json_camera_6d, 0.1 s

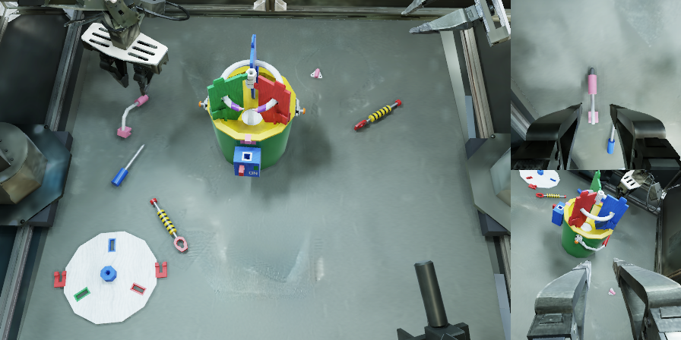R 228 -216 699, -87 31 39, -30 -95 7, 22. L -229 -160 922, 0 48 87, 92 34 -19, 35. Camera 836, -1 -44 -90
{"right": {"position": [0.228, -0.216, 0.699], "rotation": [-0.389, 0.057, -0.919, -0.304, -0.950, 0.070], "gripper": 0.022}, "left": {"position": [-0.229, -0.160, 0.922], "rotation": [0.389, -0.806, 0.446, 0.921, 0.339, -0.191], "gripper": 0.035}}

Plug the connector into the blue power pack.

{"right": {"position": [0.233, -0.223, 0.698], "rotation": [-0.433, 0.034, -0.901, -0.283, -0.954, 0.100], "gripper": 0.022}, "left": {"position": [-0.232, -0.159, 0.932], "rotation": [0.373, -0.811, 0.450, 0.928, 0.328, -0.178], "gripper": 0.036}}
